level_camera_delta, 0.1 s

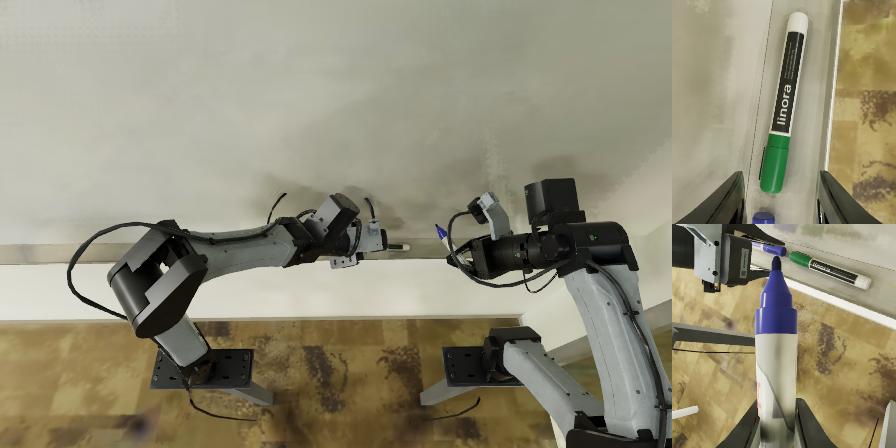R 205 632 285, -62 74 26, 76 49 43, 16. L 39 779 386, 53 78 33, 14 30 -94, 36. Camera 844, -2 87 49, 100 2 0

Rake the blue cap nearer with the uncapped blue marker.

R500500500500500500484 L499505504500499500505
